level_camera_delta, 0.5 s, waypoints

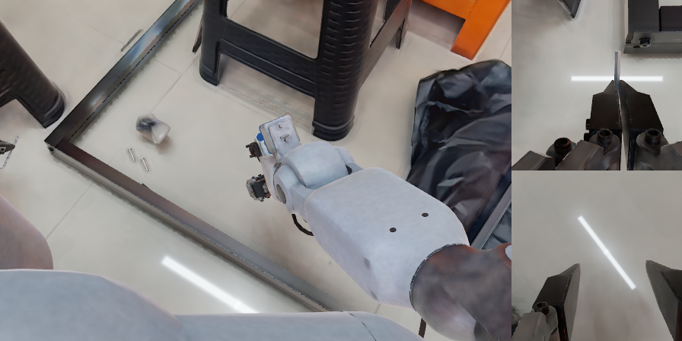R 18 845 400, -19 89 41, 91 0 41, 45. L -464 851 475, 27 85 45, 85 0 -52, 3. Camera 951, 0 89 45, 100 0 0

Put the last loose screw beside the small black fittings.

R581498449500516500490 L500500500500500500497
